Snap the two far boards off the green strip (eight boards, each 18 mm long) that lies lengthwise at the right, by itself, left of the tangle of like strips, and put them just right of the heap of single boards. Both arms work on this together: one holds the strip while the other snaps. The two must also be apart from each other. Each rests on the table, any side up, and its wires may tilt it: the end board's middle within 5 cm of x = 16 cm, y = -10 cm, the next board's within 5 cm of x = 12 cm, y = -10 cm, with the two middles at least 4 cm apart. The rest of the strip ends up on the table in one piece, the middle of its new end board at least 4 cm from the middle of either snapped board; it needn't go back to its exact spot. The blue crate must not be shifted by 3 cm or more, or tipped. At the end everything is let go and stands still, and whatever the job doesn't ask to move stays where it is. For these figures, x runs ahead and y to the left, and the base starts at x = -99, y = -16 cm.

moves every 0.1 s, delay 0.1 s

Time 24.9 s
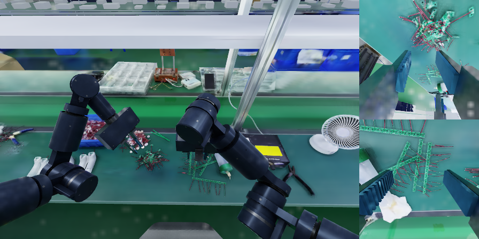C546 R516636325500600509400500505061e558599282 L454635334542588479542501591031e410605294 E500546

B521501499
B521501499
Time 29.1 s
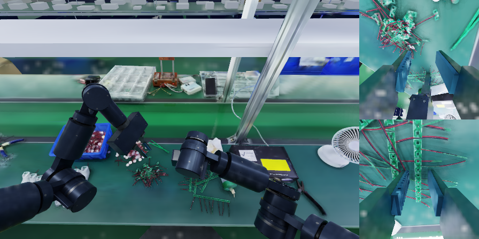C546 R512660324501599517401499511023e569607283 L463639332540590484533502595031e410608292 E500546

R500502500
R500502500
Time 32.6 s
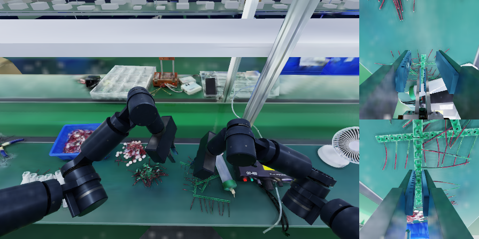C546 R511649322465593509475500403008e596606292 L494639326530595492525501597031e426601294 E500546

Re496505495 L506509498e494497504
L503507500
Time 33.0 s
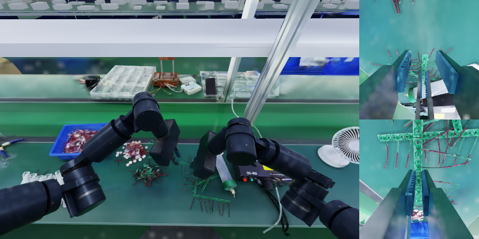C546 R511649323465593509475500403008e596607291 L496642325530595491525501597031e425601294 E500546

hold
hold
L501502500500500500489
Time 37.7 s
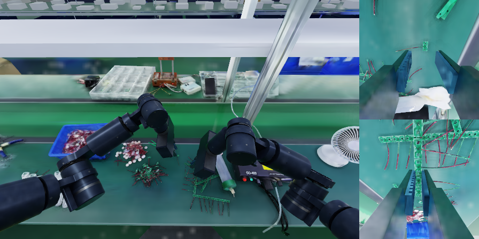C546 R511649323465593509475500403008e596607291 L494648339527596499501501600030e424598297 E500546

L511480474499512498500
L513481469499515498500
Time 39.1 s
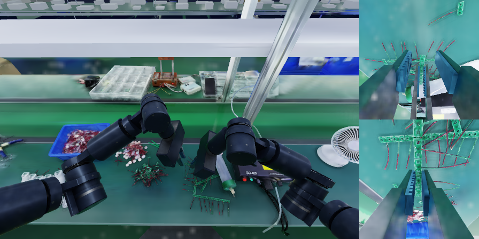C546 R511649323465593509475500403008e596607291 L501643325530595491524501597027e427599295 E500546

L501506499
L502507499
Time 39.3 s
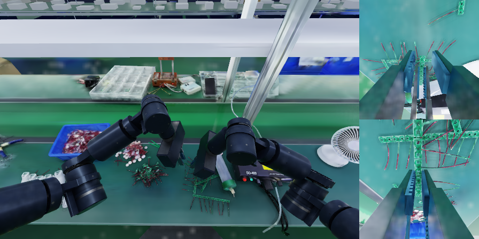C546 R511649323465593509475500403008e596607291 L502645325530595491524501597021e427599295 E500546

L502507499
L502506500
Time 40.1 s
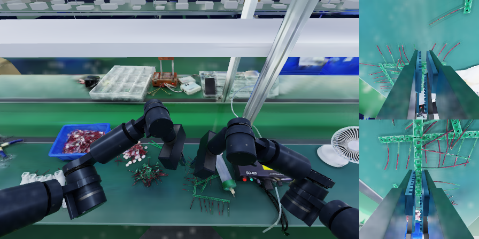C546 R511649323465593509475500403008e596607291 L503648325530595491525501597007e427601294 E500546

L500500500500500500494
L500501500498500494493
L500501500497500488493
Re498504496 L501502499495499481493
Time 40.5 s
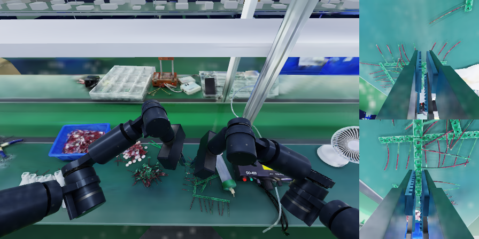C546 R511649323465593509475500403008e595607291 L503649325537592489526501597007e424604292 E500546

Re498504496 L500503499494499477494
L500504499493500475493e468528482
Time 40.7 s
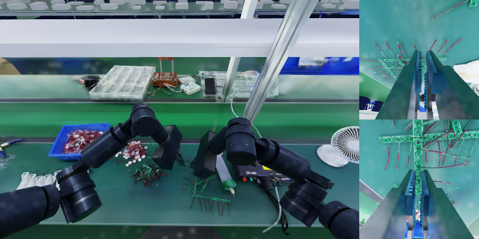C546 R511649323465593509475500403008e595608291 L502650325552584486525500597007e417610289 E500546

L501504499492500473494e473526480
L501503499492499474493
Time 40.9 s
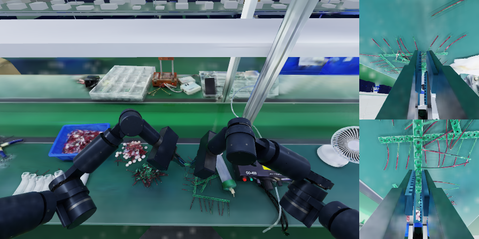C546 R511649323465593509475500403008e595608291 L503651325568571481526500596007e412616285 E500546

L502503499492499475493
R500501500498508499493 L497499500495499486493
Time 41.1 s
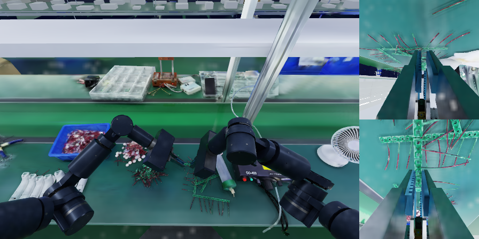C546 R511649323465593509475500403008e595608290 L503652325580556478526500597007e409619282 E500546

R499502500495516498493 L491495502498499496493
R499504500493530495493 L486500504503500510494
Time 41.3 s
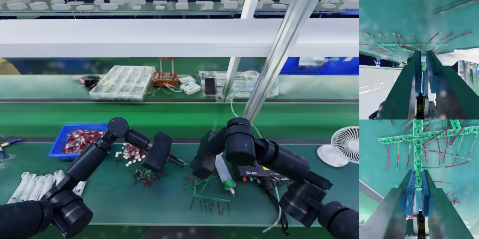C546 R511649323467594510464497407008e592608290 L501651325582553478525502597007e407620281 E500546

R499507499491541493493 L483504505506500521494
R497508498491547493493e457505484 L481508507509500534494
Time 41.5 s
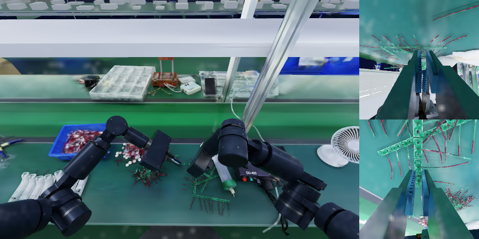C546 R511651323475596512436493424008e586608288 L498651326574565480524502597007e407618284 E500546

R497509498492552493493e453503481 L479511509511500543494
R497510496496550494493 L483509509511501536494
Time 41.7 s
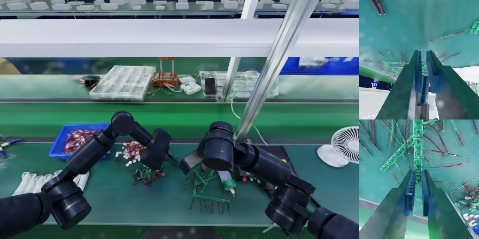C546 R511653323484598514416493447008e579609286 L494654327556581484523503597007e410614288 E500546

R498510497499546494493 L487508507509501527494
R498509497499533496493 L492509504504500514493
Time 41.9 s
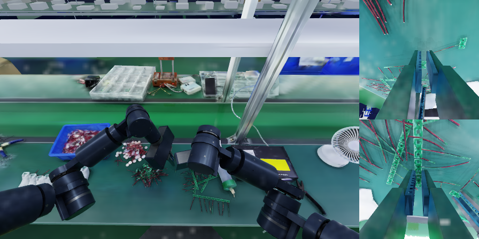C546 R510655323493598516402496483008e571609283 L491656328534594490524502597007e416607293 E500546

R498508497500521498494 L496508503501500503493e506503496
R500509498500510499494 L497508501e502507494
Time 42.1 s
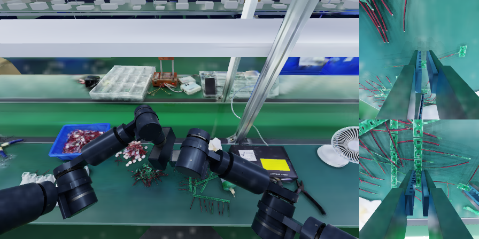C546 R510657323500599517400498508008e566608280 L490658329526596493524501597007e418606293 E500546

R500509498e504498504 L499507499
R500508498e507497507 L499504500500500500517
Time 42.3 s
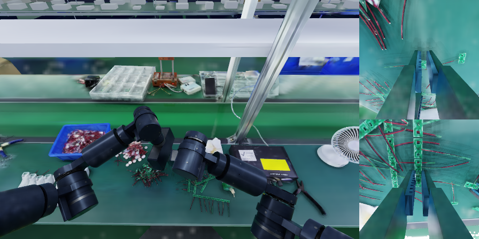C546 R510659322500599517400498510008e566608280 L489659329526596492524501597007e419606293 E500546

R502506500 L499501500500500500517
R501503499500500499516 L500500500500500500508
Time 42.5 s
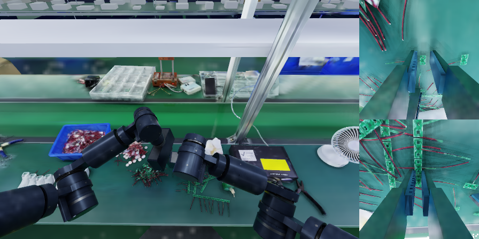C546 R510661322500599517400499510008e567608281 L489660329526596492524502597024e419607292 E500546

R500502499500500499516
R500501499500500500506e503497504
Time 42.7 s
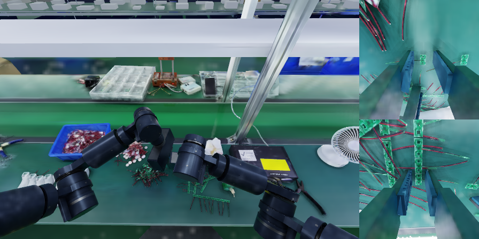C546 R510661322501599517400499510024e568608281 L489660329526596492524501597024e419607292 E500546

Re503498504
hold
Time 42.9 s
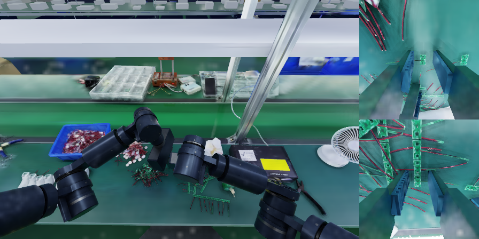C546 R510661322501599517400499510023e568608282 L489660329526596492524501597024e419607292 E500546

hold
hold
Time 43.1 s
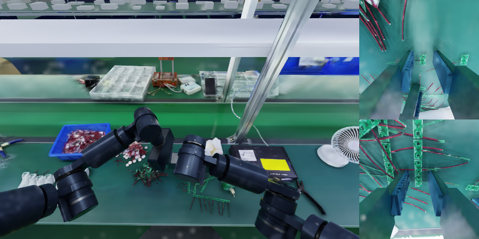C546 R510661322501599517400499510023e569608282 L489660329526596492524501597024e419607292 E500546

hold
hold
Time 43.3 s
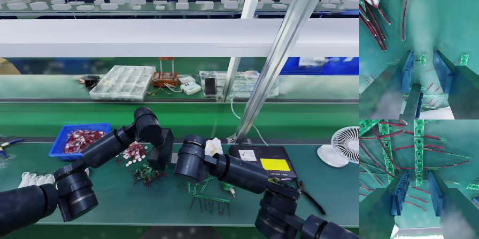C546 R510661322501598517400499510023e568608282 L489660329526596492524501597024e419607292 E500546

R500493499 L500493501
R500487498499500499500 L499487501
R500479499 L498480501
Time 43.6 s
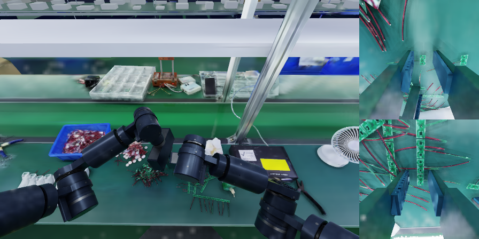C546 R510660322501599517400500510023e568607282 L489659329526596492524501597024e419606293 E500546

R500474500 L498475501
R506469499498500500500e502485514 L491467504500500497500
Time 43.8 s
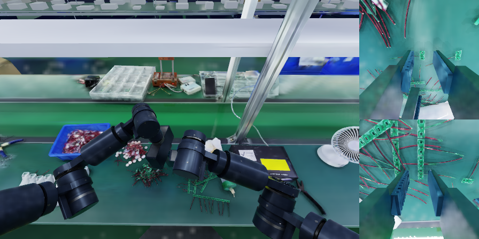C546 R510654321502599516400501509023e567604284 L488653329526596492524502597024e418604294 E500546

R512466498496500501500e506483517 L483462507499500494500
R515469498495500501500 L480467508499500494500
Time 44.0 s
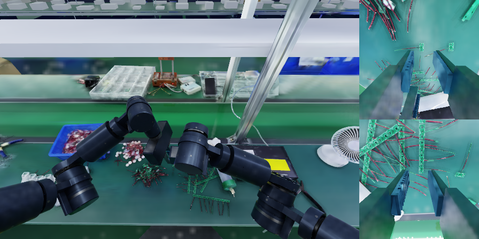C546 R512648321502599514400500509023e567602286 L487647330530595492524501597024e417603295 E500546

R515474498495500500500 L482472508499500494500
R508486499 L490485504499500496500
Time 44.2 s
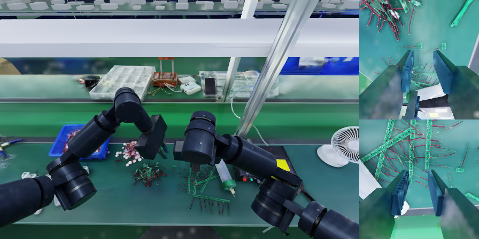C546 R516641320501600509400500510023e569599289 L482639332535593491524501597024e413602297 E500546

R502496500 L497496501
hold
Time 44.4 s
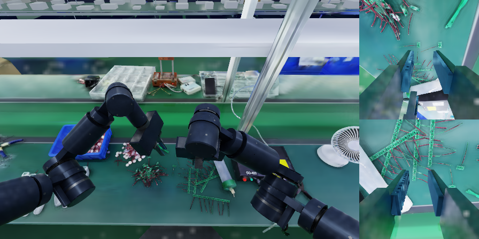C546 R516640320501600509400500510023e569598290 L481637333536593491523501597024e412602297 E500546

hold
hold
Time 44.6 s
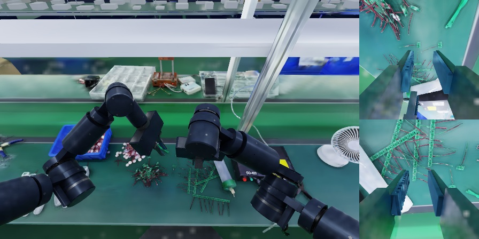C546 R516640320501600509400500510023e569598290 L481637333536593491523501597024e412602297 E500546

hold
hold
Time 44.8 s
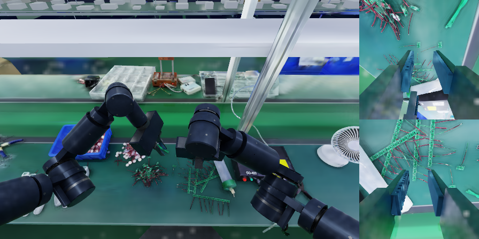C546 R516640320501600509400500510023e569598290 L481637333536593491523501597024e412602297 E500546

hold
hold
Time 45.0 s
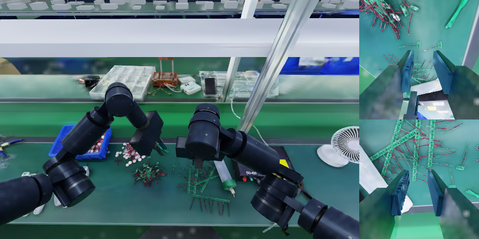C546 R516640320501600509400500510023e569598290 L481637333536593491523501597024e412602297 E500546

hold
hold
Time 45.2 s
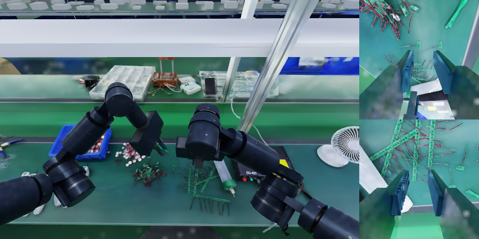C546 R516640320501600509400500510023e569598290 L481637333536593491523501597024e412602297 E500546

hold
hold
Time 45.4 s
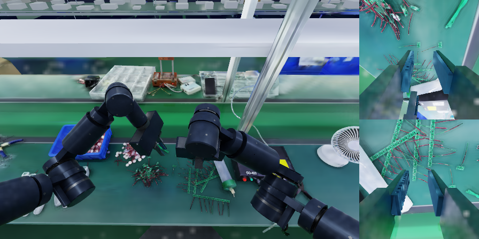C546 R516640320501600509400500510023e569598290 L481637333536593491523501597024e412602297 E500546

hold
hold
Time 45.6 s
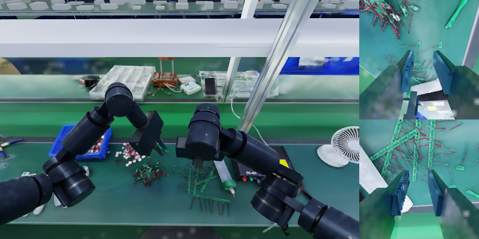C546 R516640320501600509400500510023e569598290 L481637333536593491523501597024e412602297 E500546

done
